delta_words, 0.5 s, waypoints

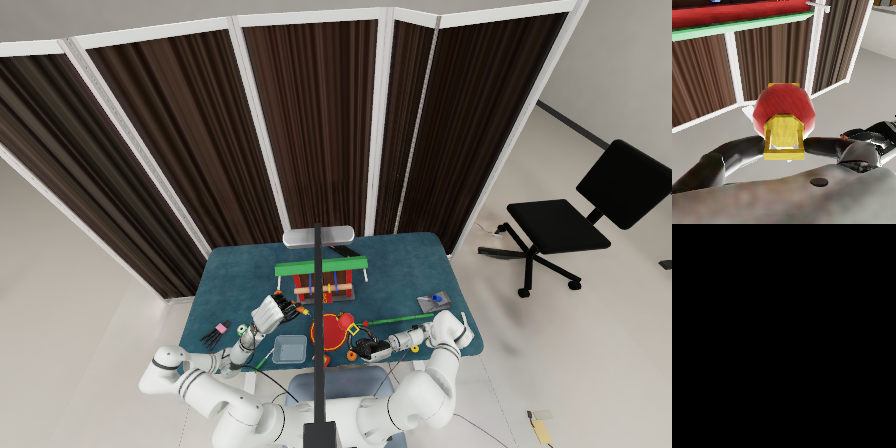R 33 939 361, -65 -34 68, -73 3 -68, 30, tips 2 102 112, -9 126 137, -14 82 80, -29 82 69, -48 84 66. L -141 779 373, 88 36 30, 33 -93 17, 17, tips -5 99 107, 14 114 135, 14 82 76, 29 81 63, 47 85 58. Camera 1255, -3 73 69, 100 4 0

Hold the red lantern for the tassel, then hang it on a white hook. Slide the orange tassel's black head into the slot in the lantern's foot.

R left 40 up 45 near 12 tipaway 7 ccw 10 tipleft 2 close 30t500500500i500500500 L right 11 down 17 away 15 tipaway 0 close 17t500500500i500500500m500500500
